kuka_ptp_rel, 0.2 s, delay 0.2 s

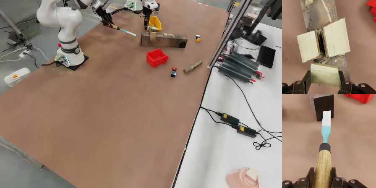R joints 123 1 -27 -150 -63 135 138, 73 -98 123, 63 13 -76, 20 -98 -1, 33. L joints -28 30 -33 -104 24 127 -88, 365 -9 162, 6 1 -100, 28 -96 0, 49. Camera 848 -1162 870, -23 56 -80, 89 45 6

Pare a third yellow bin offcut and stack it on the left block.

R: PTP_REL {A1 0.43, A2 4.24, A3 0.46, A4 2.24, A5 0.75, A6 0.43, A7 2.15}
R: GRIP(0.4)
L: PTP_REL {A1 0.98, A2 -0.36, A3 -0.65, A4 -0.69, A5 0.15, A6 0.49, A7 3.76}
L: GRIP(9.1)
